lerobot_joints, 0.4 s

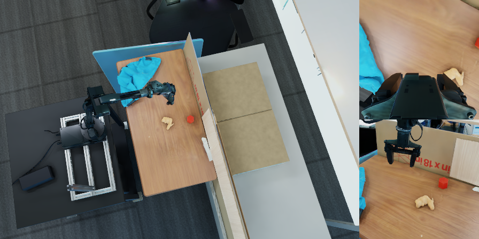R joints 7 14 7 10 70 -24, 333 66 128, -6 14 -99, 45 -88 -15, 51. Camera 297 -350 1364, 6 24 -97, 97 -22 0
{"j1.pos": 7.4, "j2.pos": 13.9, "j3.pos": 7.1, "j4.pos": 10.3, "j5.pos": 70.3, "j6.pos": -24.4, "grip.pos": 100}

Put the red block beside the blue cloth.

{"j1.pos": 2.7, "j2.pos": 22.1, "j3.pos": -2.3, "j4.pos": 6.6, "j5.pos": 70.9, "j6.pos": -24.2, "grip.pos": 100}
